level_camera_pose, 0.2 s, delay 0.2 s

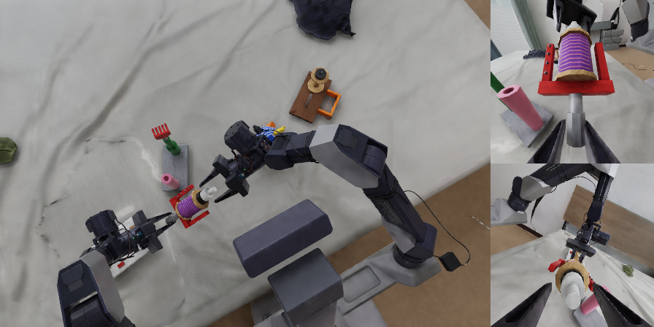R -92 861 113, -75 46 -48, -66 -40 64, 55. L -218 948 41, 67 58 46, 52 7 -85, 21. Camera 1070, 0 98 21, 100 0 0
R477715278425546452434460564055 L446737260567558546552507415021

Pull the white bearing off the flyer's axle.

R476716277425545451434460564013 L445737260567558546552507415000
